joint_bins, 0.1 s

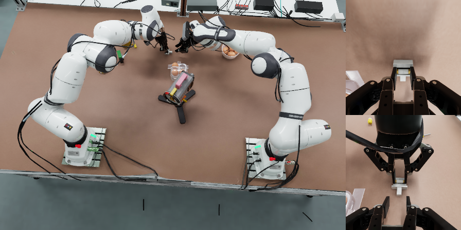R joints 15 64 29 -71 25 149 -85, 641 26 52, 0 69 -72, 100 -1 0, 36. L joints -27 54 -4 -77 -18 138 -107, 643 96 28, 0 -28 -96, 100 -1 0, 27. Camera -302 10 1276, 36 1 -93, 6 -100 1

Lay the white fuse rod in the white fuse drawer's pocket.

128 128 128 128 128 128 128 105 128 128 128 128 128 128 128 13
